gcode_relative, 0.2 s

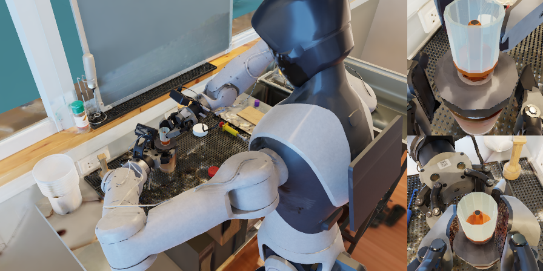R 423 146 180, 15 95 -28, 99 -17 -4, 36. L 423 149 127, 33 -93 -14, -94 -33 0, 78. Camera -282 681 903, 54 -55 -64, -71 -70 0

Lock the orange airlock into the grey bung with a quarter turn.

T1 G91 G1 X0.0 Y-0.1 Z-0.1 A0.0 B0.0 C11.5 S0.0
T2 G91 G1 X-0.3 Y-0.1 Z0.0 A0.1 B0.0 C-4.9 S36.6
